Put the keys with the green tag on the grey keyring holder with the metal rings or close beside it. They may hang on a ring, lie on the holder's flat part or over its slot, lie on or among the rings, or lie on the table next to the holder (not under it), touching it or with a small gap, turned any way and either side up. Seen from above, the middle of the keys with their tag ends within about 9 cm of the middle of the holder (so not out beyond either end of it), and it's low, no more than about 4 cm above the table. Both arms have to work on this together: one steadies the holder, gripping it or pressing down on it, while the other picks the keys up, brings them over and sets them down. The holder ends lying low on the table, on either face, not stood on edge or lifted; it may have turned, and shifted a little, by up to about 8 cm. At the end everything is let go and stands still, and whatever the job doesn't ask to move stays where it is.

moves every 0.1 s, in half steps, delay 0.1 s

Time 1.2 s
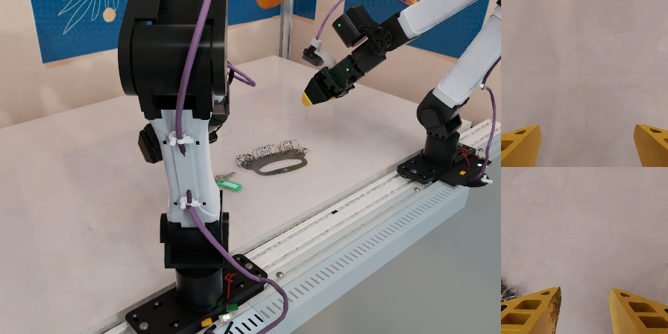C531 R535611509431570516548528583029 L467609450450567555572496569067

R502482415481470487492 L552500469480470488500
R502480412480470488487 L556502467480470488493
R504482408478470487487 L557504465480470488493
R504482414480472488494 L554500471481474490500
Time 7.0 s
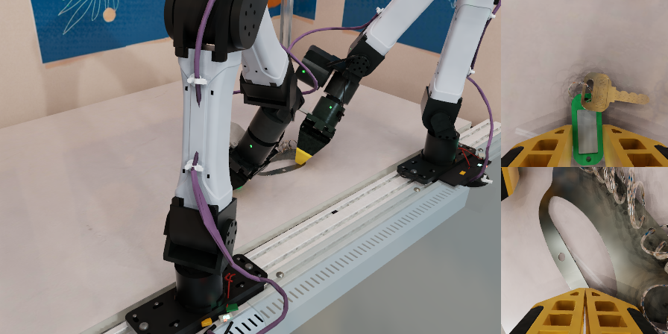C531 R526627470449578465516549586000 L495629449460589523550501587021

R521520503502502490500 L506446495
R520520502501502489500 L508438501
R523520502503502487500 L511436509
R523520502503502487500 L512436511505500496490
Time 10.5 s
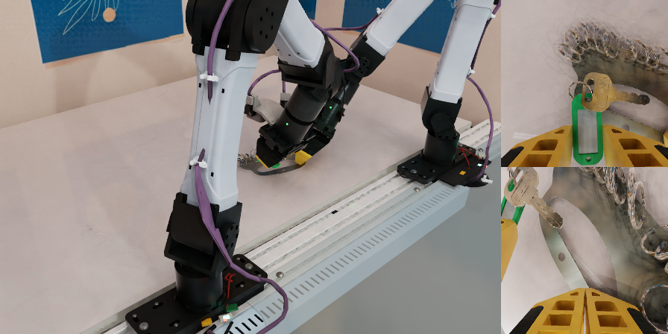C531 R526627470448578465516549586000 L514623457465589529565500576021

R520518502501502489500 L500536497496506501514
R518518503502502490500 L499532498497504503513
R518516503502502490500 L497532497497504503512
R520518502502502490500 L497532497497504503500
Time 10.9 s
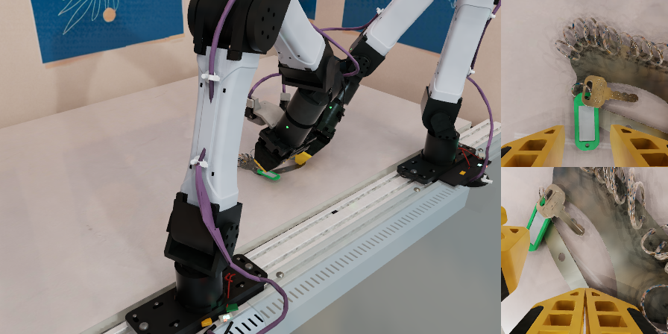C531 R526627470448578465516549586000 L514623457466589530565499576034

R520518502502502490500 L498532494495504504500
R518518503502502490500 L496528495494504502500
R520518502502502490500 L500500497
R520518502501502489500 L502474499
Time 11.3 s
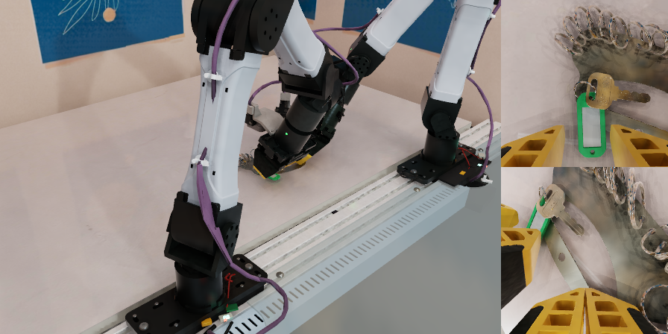C531 R526627470448578465516549586000 L514627456465589528566502575034

R507494499501502489500 L503446495
R497470497503502487500 L507422489
R509432511502502490500 L511394475
R520396525501502494500 L516372463
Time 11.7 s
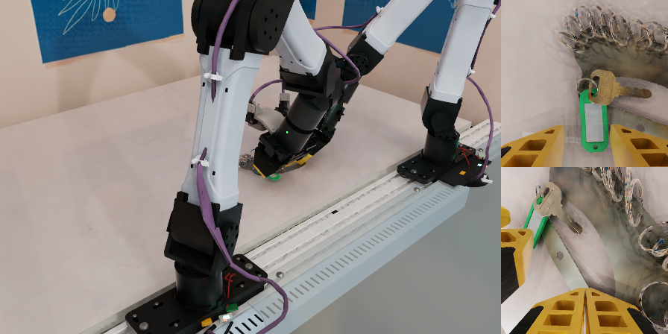C531 R528627470454582466520547586000 L515623455465590527567504574034

R514400520 L509396467
R499418514501496510500 L498430473
R493450498499492508500 L487462482498492501500
R491464495498492510500 L488472486498492501500
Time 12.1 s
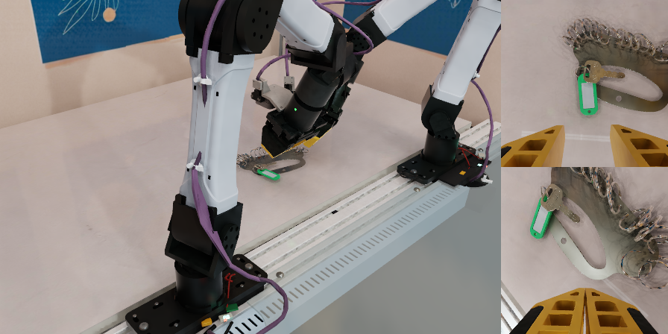C531 R532620473457584468524545586000 L517613452466590529569502573034

R479458499499494514500 L491472492502494499500
R474456501500494516500 L493472495502494499500
R474458501498496517500 L495472497504496499500
R479466499499496514500 L497474500506496498500
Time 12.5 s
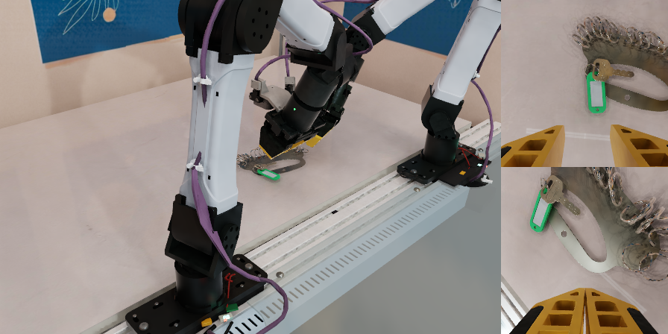C531 R530616473455583467521545587000 L517611451466590528567503574034

R489480496498498510500 L497482500
R495492497 L498492501
R497498497
hold
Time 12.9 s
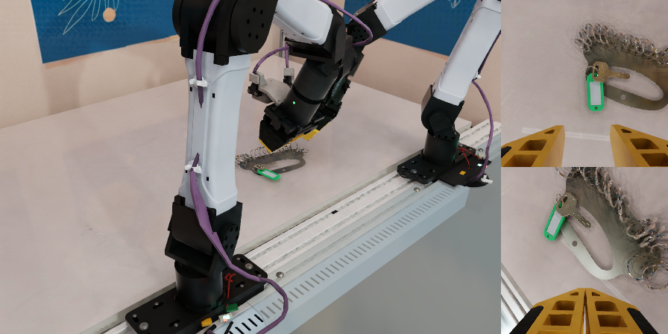C531 R530615473453582466519547586000 L516609451466590529566501575034

hold
hold
hold
hold
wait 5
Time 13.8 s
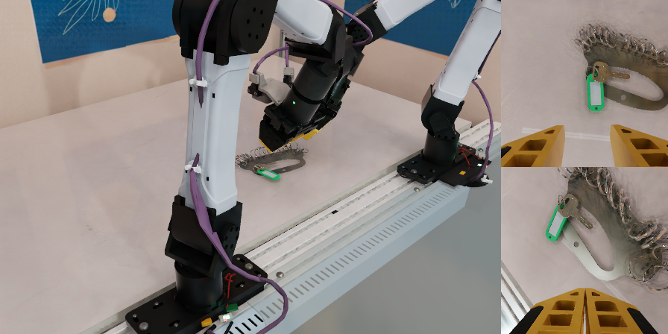C531 R529614473453581466519547586000 L516609451466589529566501575034

hold
hold
hold
hold
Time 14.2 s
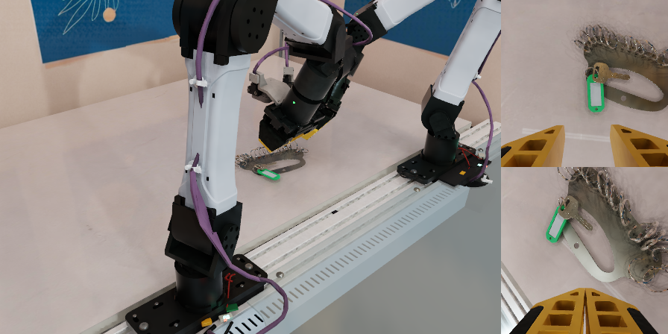C531 R529614473452581466518547586000 L516609451466589529566501575034

hold
hold
hold
hold
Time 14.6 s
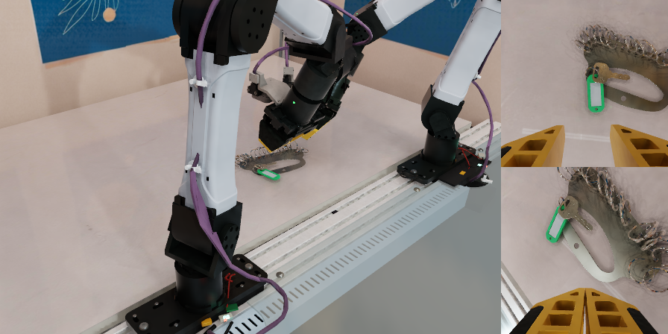C531 R529614473452581466518547586000 L516609451466589529566501575034

hold
hold
hold
hold
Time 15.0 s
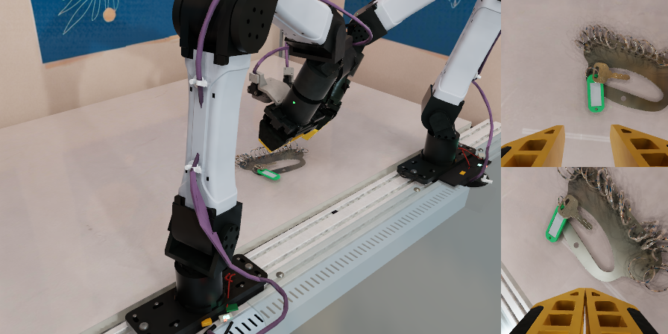C531 R529615473453581466519547586000 L516609451466589529566501575034

hold
hold
hold
hold
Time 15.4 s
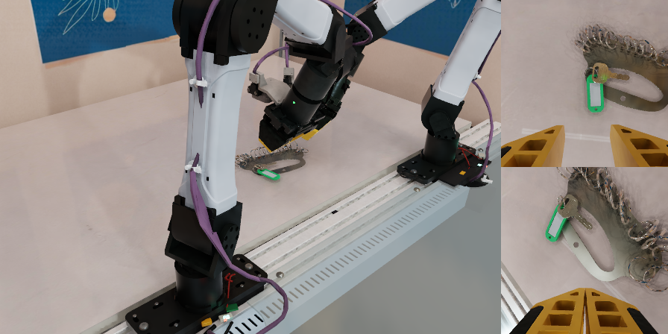C531 R529615473453581466519547586000 L516609451466589529566501575034

done
